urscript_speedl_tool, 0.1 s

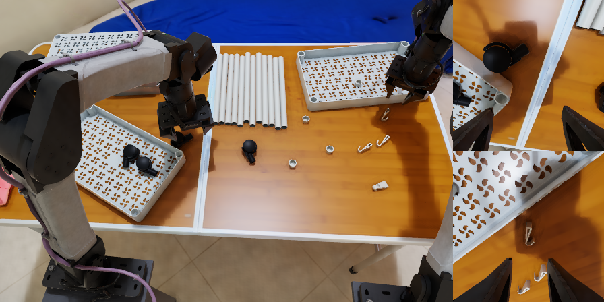R 385 626 497, 0 100 1, 84 1 -54, 33. L -117 615 402, 0 100 0, 98 0 21, 63. Camera 704, -4 87 50, 100 5 0

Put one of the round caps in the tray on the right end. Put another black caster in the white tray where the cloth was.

speedl(in_tool([0.000, 0.000, 0.000, 0.00, 0.00, 0.00]), a=5) # right
rq_move(160) # right
speedl(in_tool([-0.045, 0.133, 0.000, 0.00, 0.00, -0.33]), a=5) # left
rq_move(73) # left
